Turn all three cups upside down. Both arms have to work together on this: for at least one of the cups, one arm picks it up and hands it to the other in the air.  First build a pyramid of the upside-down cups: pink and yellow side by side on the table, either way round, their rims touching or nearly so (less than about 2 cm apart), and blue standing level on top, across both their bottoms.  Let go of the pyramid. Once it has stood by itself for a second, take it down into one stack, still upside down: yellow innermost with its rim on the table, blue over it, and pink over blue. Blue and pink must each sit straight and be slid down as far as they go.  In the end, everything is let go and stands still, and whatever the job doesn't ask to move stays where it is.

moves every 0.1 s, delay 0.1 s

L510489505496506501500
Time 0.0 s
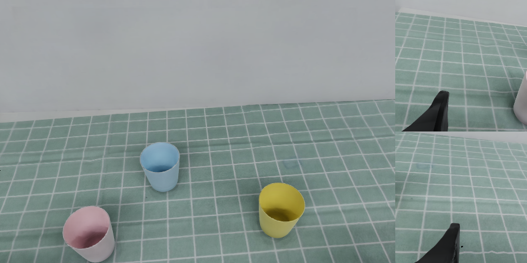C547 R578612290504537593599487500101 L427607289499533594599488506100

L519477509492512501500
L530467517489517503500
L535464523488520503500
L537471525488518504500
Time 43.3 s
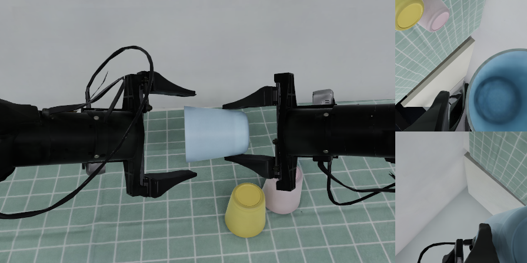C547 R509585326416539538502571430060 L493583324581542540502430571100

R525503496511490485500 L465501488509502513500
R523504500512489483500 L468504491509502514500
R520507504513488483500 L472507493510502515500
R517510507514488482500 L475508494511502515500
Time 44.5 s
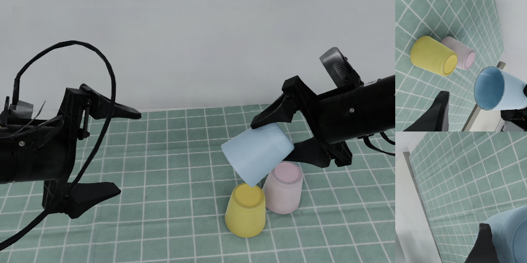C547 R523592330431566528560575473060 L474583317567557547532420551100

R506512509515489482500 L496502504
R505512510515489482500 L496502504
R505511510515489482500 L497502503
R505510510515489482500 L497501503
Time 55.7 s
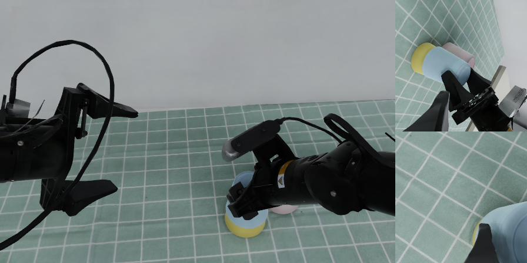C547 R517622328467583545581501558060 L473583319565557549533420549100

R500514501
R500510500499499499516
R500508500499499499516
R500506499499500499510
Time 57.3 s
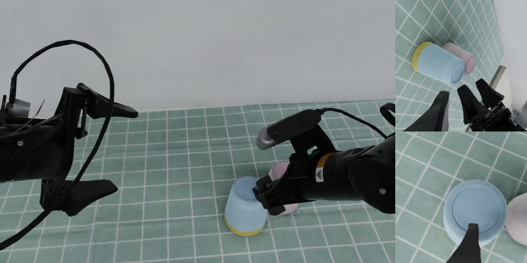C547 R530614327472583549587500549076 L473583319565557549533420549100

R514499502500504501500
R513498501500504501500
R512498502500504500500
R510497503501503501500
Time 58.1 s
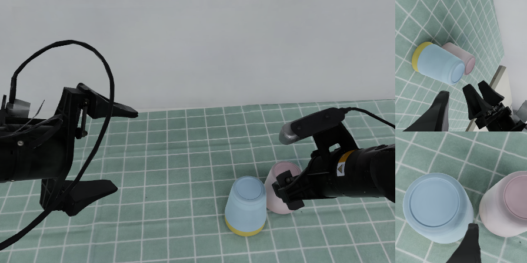C547 R538616328476583550591500542076 L473583319565557549533420549100

R504496502
R502496501
R501496501
R501496501
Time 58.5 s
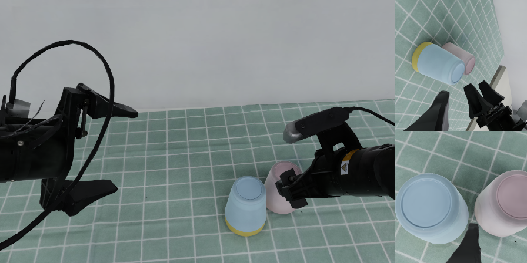C547 R539616329477583551591500541076 L473583319565557549533420549100

R501496500
R500497500
hold
hold
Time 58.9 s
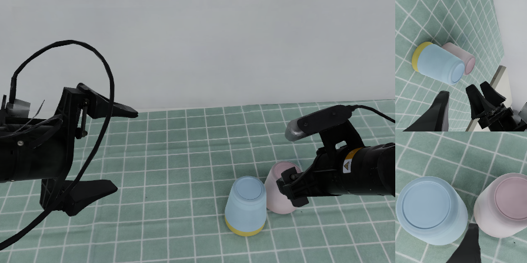C547 R539615329476582551591501541076 L473583319565557549533420549100

hold
R498511510499501500500
R495522520
R495520519
R493522521500501500500
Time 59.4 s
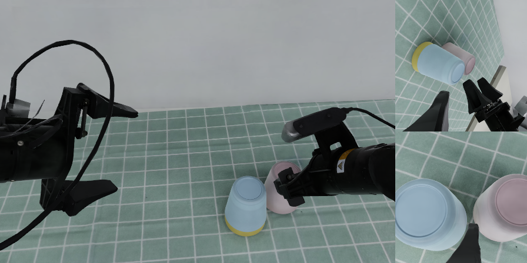C547 R539617331477583551591501540076 L473583319565557549533420549100

R492525524
R493521521
R494518518
R494516516
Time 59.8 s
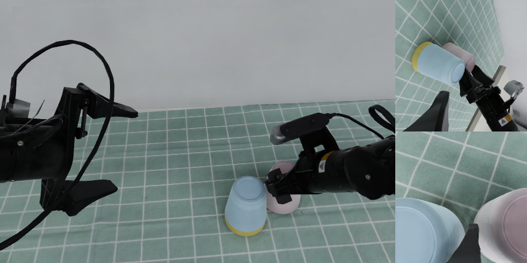C547 R537627337477584550592501540076 L473583319565557549533420549100

R495512513
R497508510
R498503507501501500494
R498501505501501500494
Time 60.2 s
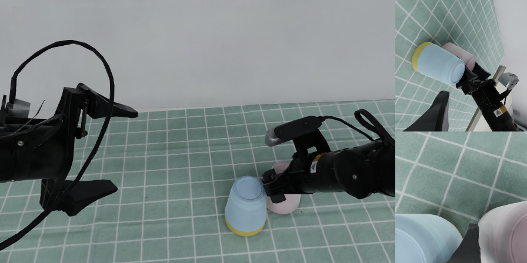C547 R536630339477583550592501540075 L473583319565557549533420549100

R498500504501501500489
R498500504500499500489
R497501503500499500489
R498501502500499499489
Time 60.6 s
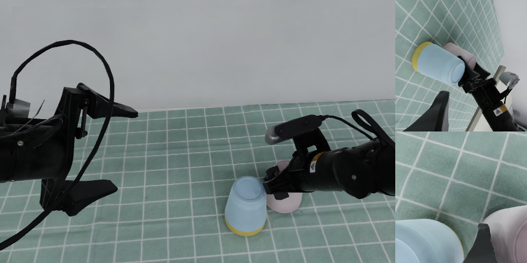C547 R536630340478583551592501539062 L473583319565557549533420549100

R499501501500500500489
R500501500500500500494
R500501500500500500494
R499486500500499500494
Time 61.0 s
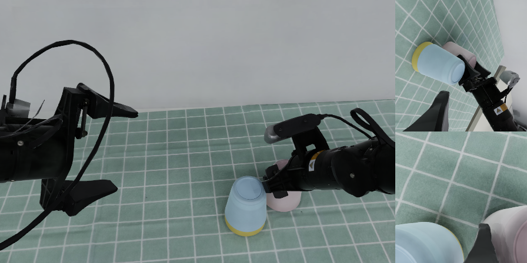C547 R536630341478583551592501538061 L473583319565557549533420549100

R499472499500500500505
R500453499
R500438499500500500500
R500432498500497500500
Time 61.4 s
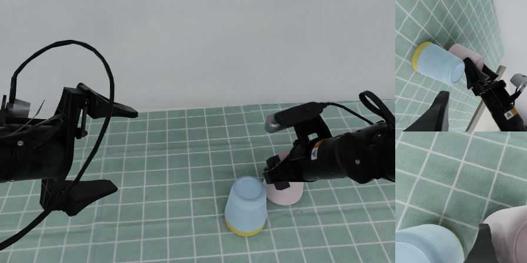C547 R535622341478583551592501539061 L473583319565557549533420549100

R499432496500494500500
R489448488500492499500
R478462480499492500500
R475474478499494500500
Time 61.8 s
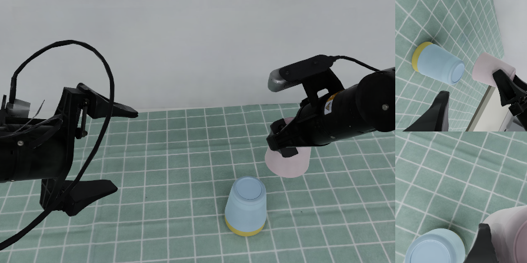C547 R533602341475583550590500545061 L473583319565557549533420549100

R473485478499494500500
R477491481500496500500
R480494484501496500500
R484494486501497501500
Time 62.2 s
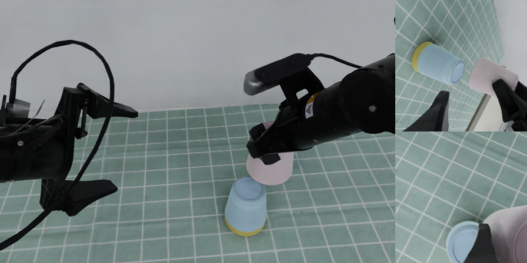C547 R524599335472584547586501551061 L473583319565557549533420549100

R488495488
R491498490501498500500
R494501492
R496503493501498500500
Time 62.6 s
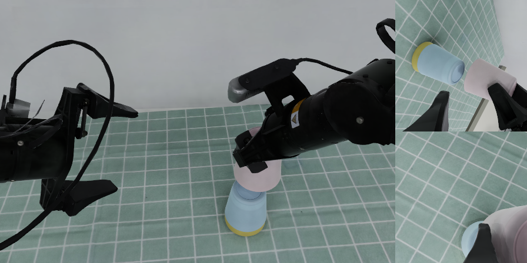C547 R519598331470584546584500554061 L473583319565557549533420549100

R496503494501497501500
R496503494501497501500
R495503494501497501500
R495501495
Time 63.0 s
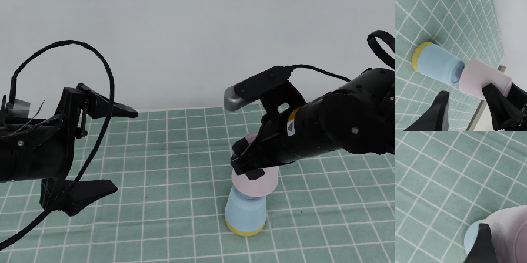C547 R518600330470584546583500556061 L473583319565557549533420549100

R497499496
R499499497
R499499497
R499499497
R499499497
R500499497
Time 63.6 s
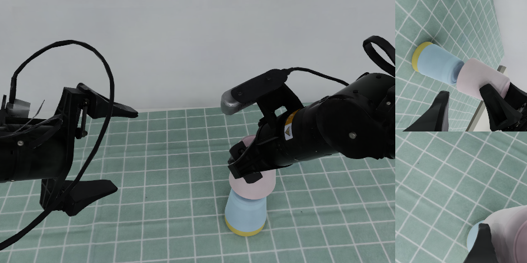C547 R517601330469583546582500557061 L473583319565557549533420549100

R500498498
R500498499
hold
hold
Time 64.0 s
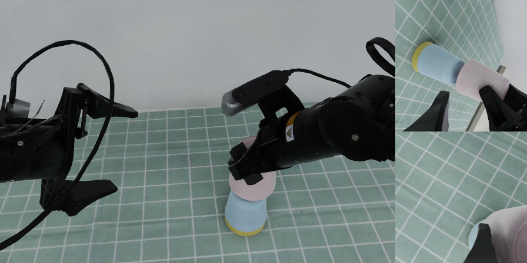C547 R517601329468583546582500557061 L473583319565557549533420549100

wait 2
R499510500
R499521500
R499533500500499500500
R499541501
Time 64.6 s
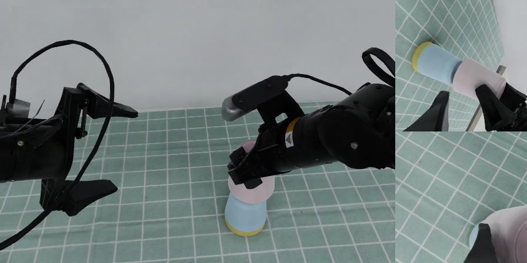C547 R517604329467583546582500557061 L473583319565557549533420549100

R499542501
R500539502
R500531502
R500526502
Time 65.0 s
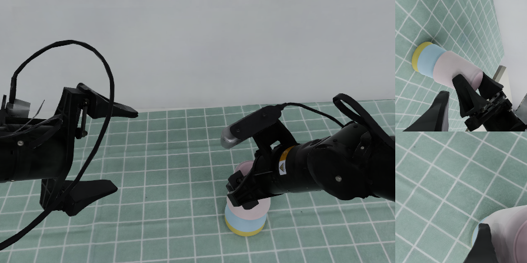C547 R517616328467583546581500558061 L473583319565557549533420549100

R500518502
R500514501
R501509501499500500530
R501507501499500500530
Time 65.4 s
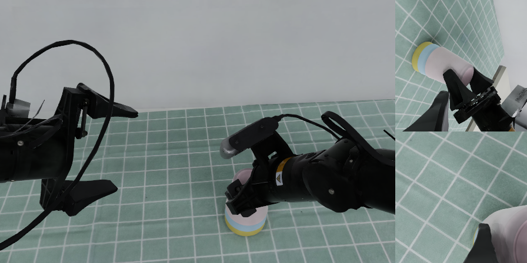C547 R516620328467582546581500558066 L473583319565557549533420549100

R501506501499500499518
R502507500
R502507500
R502507500
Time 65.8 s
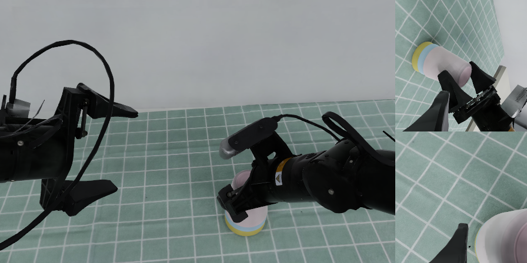C547 R516620329466582546581501559090 L473583319565557549533420549100

R502506500
R505491495499501499511
R508478491499501500511
R512461485499500500506
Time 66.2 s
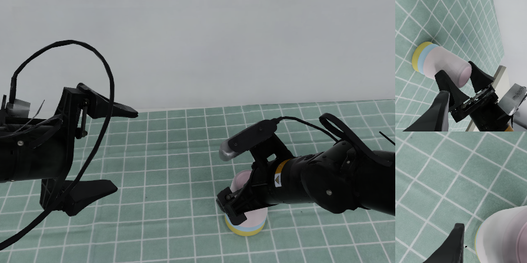C547 R516621328467583545581501558097 L473583319565557549533420549100

R513449481
R513447482
R512449484
R508466490
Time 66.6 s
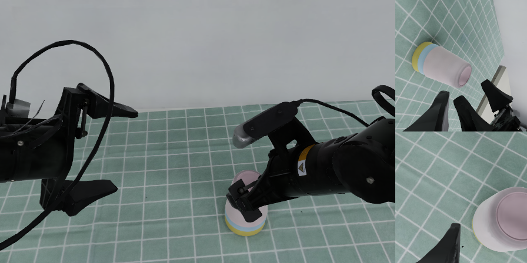C547 R520607322467583545581501559100 L473583319565557549533420549100

R504481495
R502491498
R501493499
R501493500
